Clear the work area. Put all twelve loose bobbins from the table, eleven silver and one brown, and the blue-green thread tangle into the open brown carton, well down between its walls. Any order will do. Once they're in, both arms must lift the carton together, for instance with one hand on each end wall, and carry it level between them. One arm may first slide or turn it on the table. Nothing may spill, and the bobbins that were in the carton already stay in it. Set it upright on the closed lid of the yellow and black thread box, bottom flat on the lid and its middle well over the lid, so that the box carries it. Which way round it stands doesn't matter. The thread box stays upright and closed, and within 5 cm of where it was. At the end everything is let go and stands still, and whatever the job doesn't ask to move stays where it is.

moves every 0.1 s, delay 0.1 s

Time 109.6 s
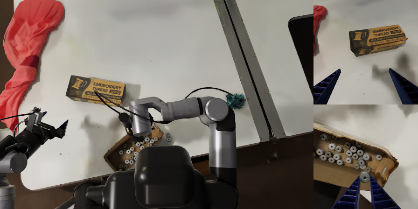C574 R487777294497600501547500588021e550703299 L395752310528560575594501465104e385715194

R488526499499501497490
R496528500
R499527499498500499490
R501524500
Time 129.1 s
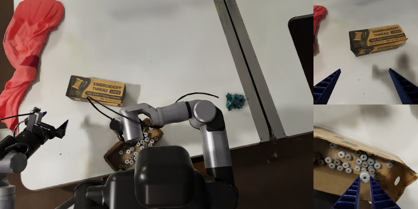C574 R479783290498600501547500588020e542708298 L395752310528560575594501465104e385715194

R497524501498501497490
R500522501
R501520500
R501513500
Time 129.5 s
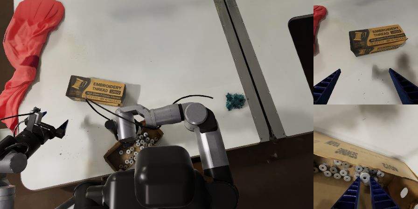C574 R478790291500600499547500588021e537711297 L395752310528560575594501465104e385715194

R500510500
R500511500e497500499
R501511500e498500499
R501505501
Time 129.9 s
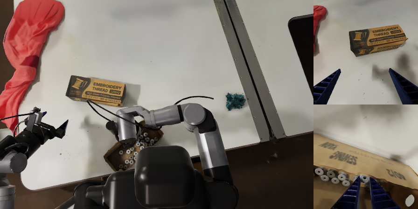C574 R478795290500600499547501588021e537712296 L395752310528560575594501465104e385715194

R500505501
R500507501
R501509501
R500507500
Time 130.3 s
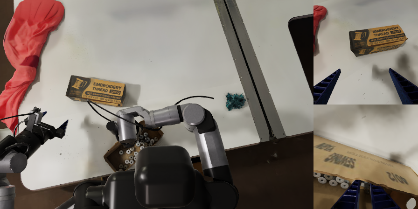C574 R478797291500600499547501588021e537713296 L395752310528560575594501465104e385715194

R500502500500500499514
R500499500500500500512
R501499500500500500508
hold
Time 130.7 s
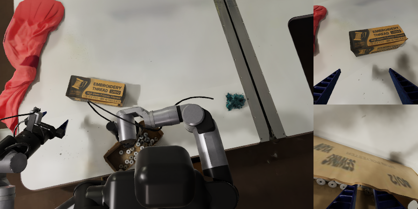C574 R478798291501600499547500588031e537713296 L395752310528560575594501465104e385715194

hold
hold
R500486500
R500473501
R500464503501507500500
